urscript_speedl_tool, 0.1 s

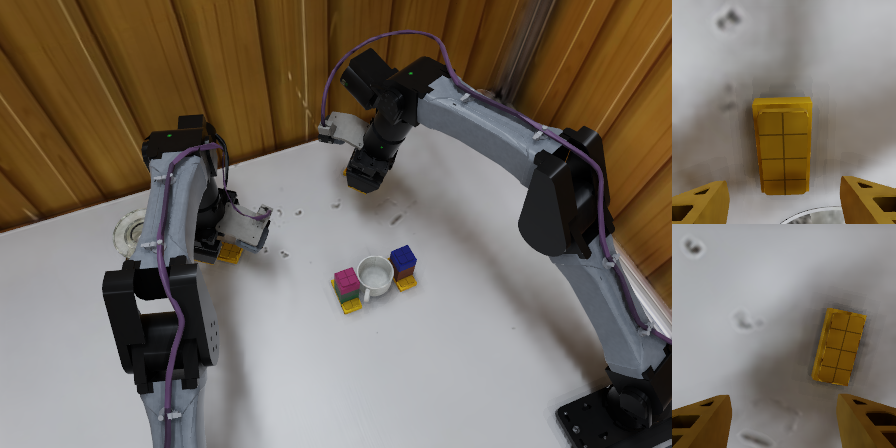R 47 718 549, -27 96 12, 33 -3 94, 50. L -203 759 430, 0 100 0, -25 0 -97, 50. Camera 803, 0 85 52, 100 0 0

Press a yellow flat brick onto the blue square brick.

speedl(in_tool([-0.018, 0.052, 0.105, -0.05, 0.04, 0.17]), a=5) # right
rq_move(119) # right
speedl(in_tool([0.000, 0.000, 0.000, 0.00, 0.00, 0.00]), a=5) # left
rq_move(119) # left
